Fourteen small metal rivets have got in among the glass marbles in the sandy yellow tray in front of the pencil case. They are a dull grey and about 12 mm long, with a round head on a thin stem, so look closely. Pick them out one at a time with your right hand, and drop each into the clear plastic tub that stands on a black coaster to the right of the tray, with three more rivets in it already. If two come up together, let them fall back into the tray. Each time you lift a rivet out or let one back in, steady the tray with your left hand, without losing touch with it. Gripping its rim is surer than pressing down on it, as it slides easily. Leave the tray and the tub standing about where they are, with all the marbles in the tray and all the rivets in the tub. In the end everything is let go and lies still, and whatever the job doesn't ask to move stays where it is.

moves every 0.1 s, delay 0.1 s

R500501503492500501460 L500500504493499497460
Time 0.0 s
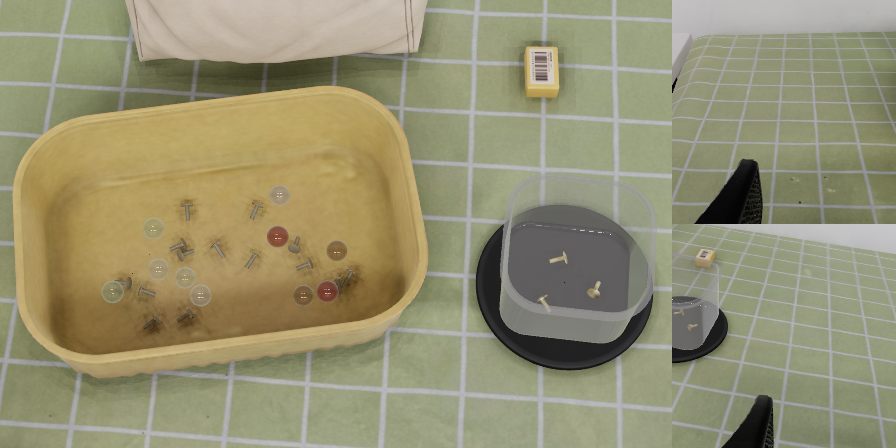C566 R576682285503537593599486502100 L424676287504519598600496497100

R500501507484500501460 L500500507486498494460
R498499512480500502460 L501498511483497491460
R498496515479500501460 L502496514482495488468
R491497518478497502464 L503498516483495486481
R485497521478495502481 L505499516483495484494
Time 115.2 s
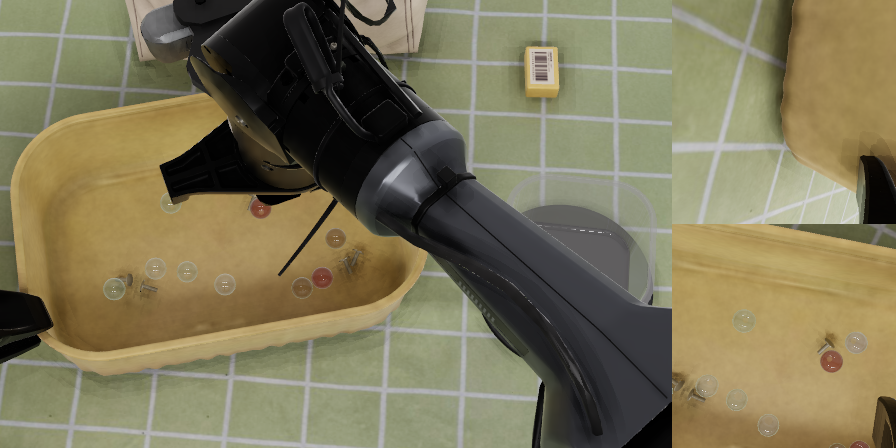C566 R492699341495597522593497536000 L455700318572558538551418527013

R492509508502505503500
R493509508502504503500
R492509508503504503500
R493508507503504502500
R494505506502503502500
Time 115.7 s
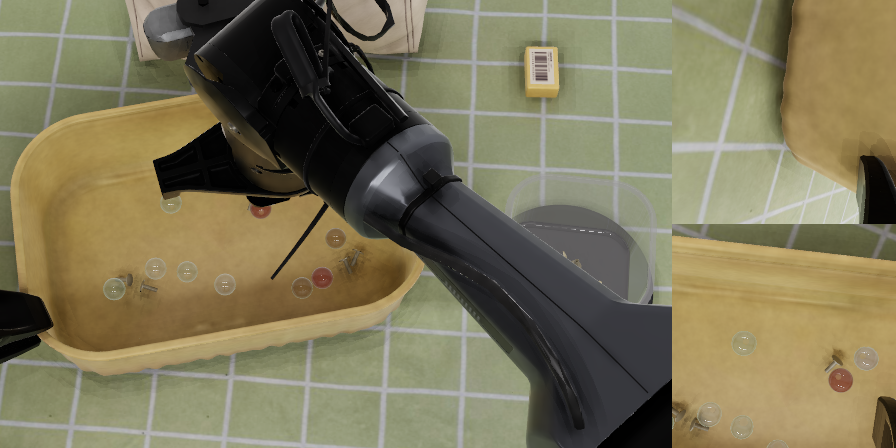C566 R490703342495597523596498529000 L455700318572558538551418527013

R496503506
R496502506
R496501506
R496500506
R497500505
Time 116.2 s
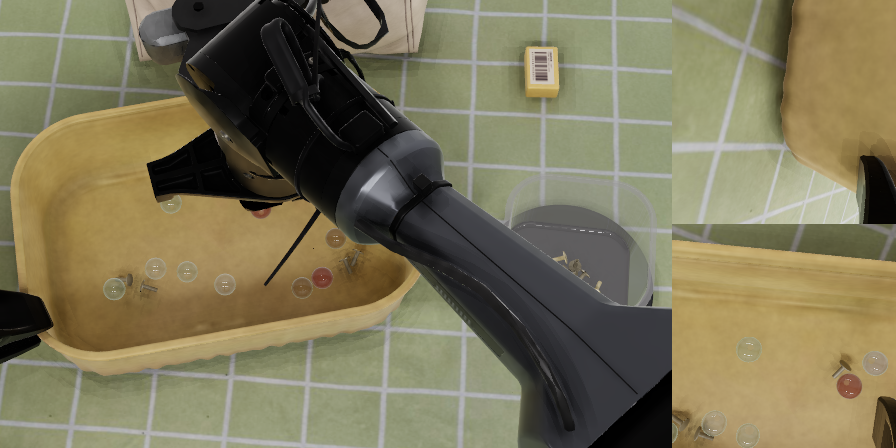C566 R489704342495597523596498528000 L455700318572558538551418527013

R498500504
R499500502
hold
hold
hold
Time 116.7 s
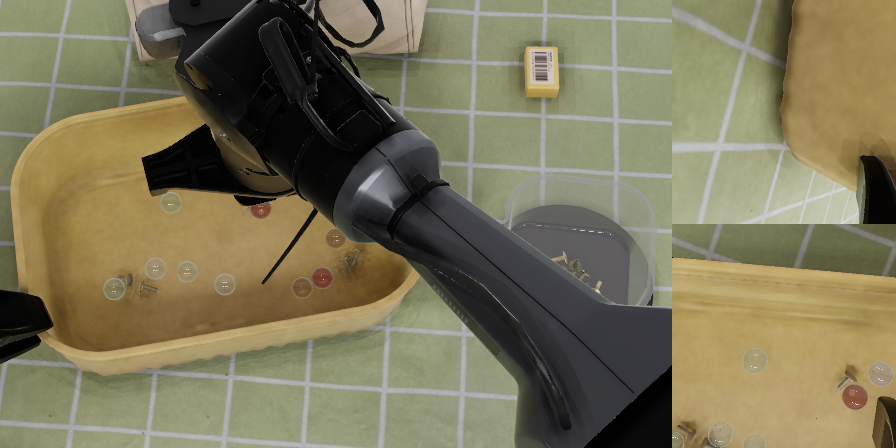C566 R488704343494597524596499527000 L455700318572558538551418527013

R495503503
R490506505
R489507504
R491508500
R496513498
R498517496
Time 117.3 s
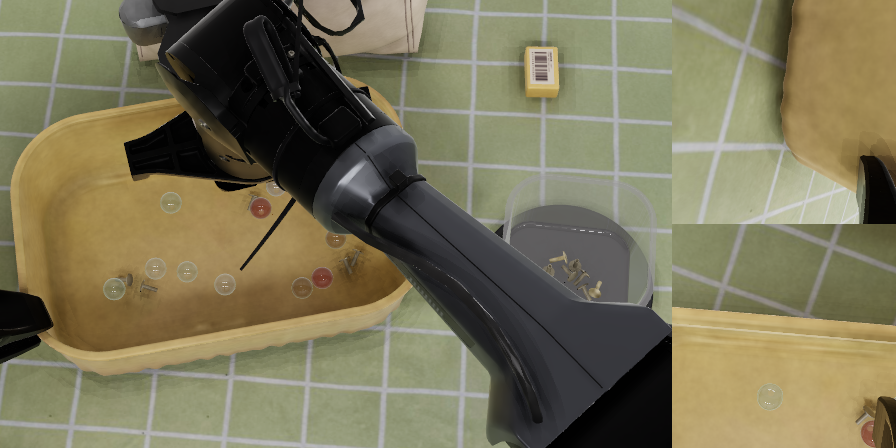C566 R485706347493596526596500526000 L455700318572558538551418527013

R500518496
R499519497
R500515497
R501510496
R503506492499499499514
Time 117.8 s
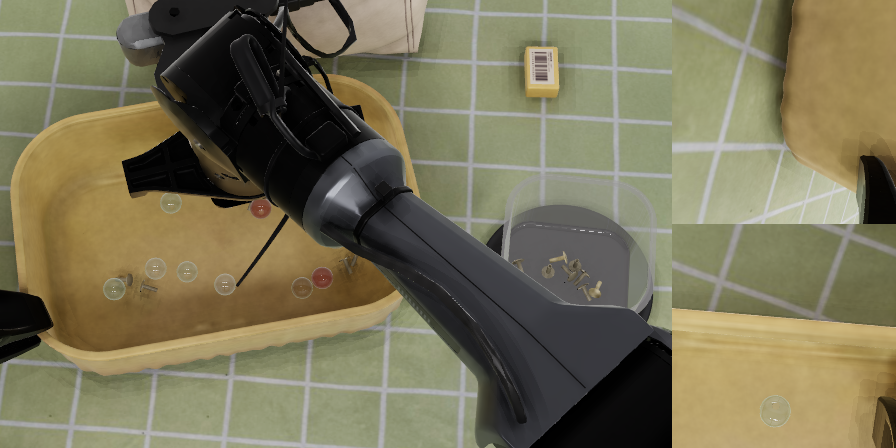C566 R484712346493597525596500526000 L455700318572558538551418527013

R505504489499499499510
R506500487500500499514
R506497487501500500508
R504496491501500500510
R501497494500499500506
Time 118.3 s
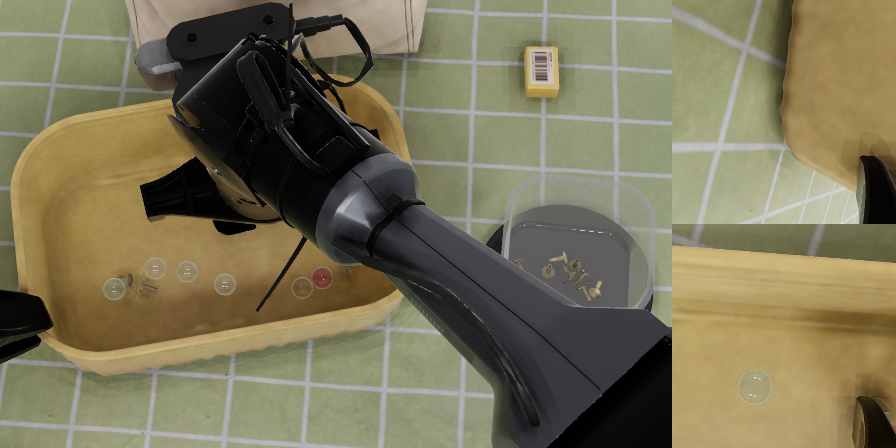C566 R487714343495597524597499526019 L455700318572558538551418527013

R500497496
R500498496
R500498496
R500498496
R500488497500504500500
R501478497500509501500
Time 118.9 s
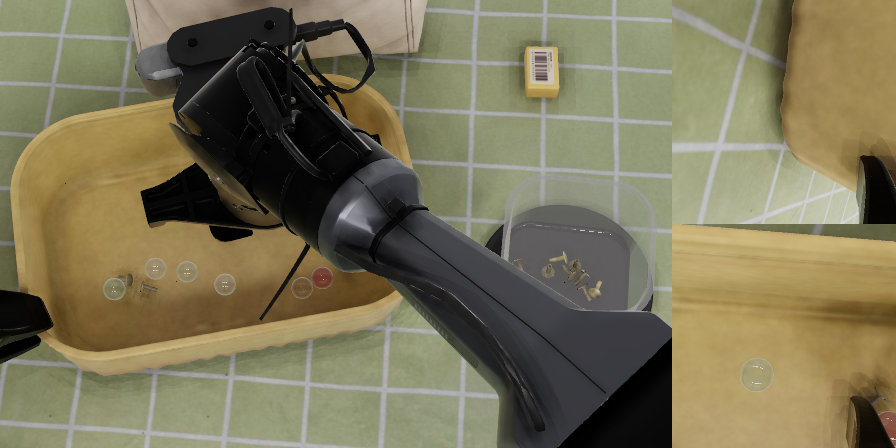C566 R487713342495597525597499526023 L455700318572558538551418527013

R505479498500512500495
R507483499500512500495
R509490500500512500500
R509494500499512500500
R508496500499509499500
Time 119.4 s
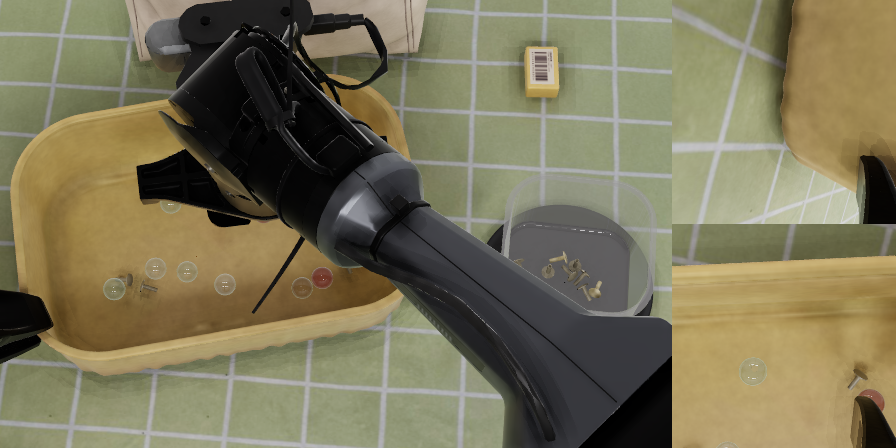C566 R488708342497597525599499514019 L455700318572558538551418527013

R506497500499505499500
R504497501
R503497502
R503497502
R503497502
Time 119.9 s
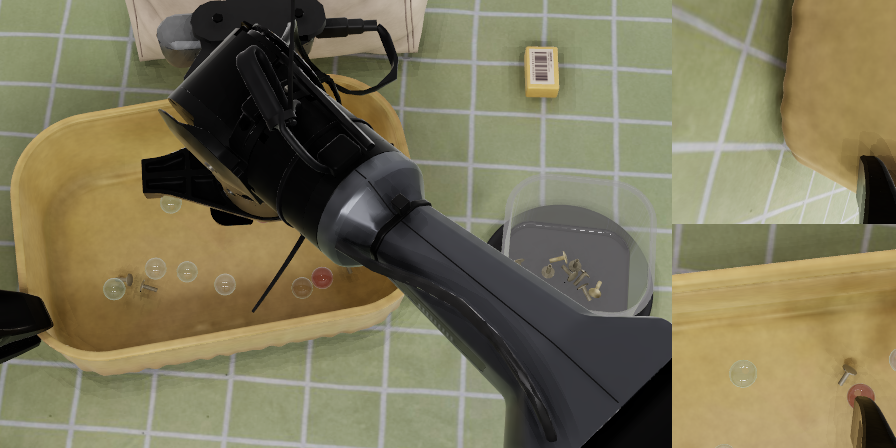C566 R489707341499597525600499507019 L455700318572558538551418527013

R503498502
R503499502
hold
hold
hold
